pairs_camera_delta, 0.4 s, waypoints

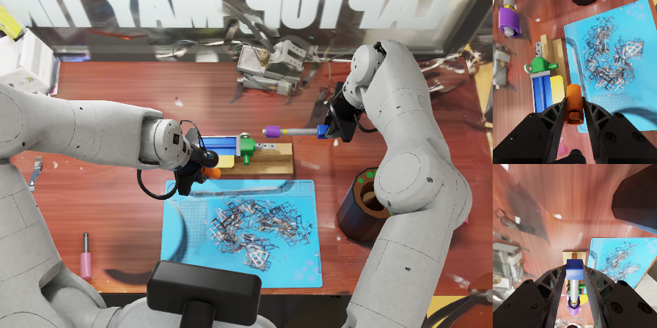R 193 -79 1096, -27 41 87, 1 90 -43, 26. L -92 17 1074, 32 24 91, -13 97 -21, 26. Camera 1121, 0 -42 -91

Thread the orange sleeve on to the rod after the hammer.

R: position x=+0 y=+0 z=+0 rotation rx=+0.0 ry=+0.0 rz=-0.1 grip=-26 | L: position x=+12 y=-13 z=+7 rotation rx=+3.0 ry=+3.4 rz=+0.1 grip=-26
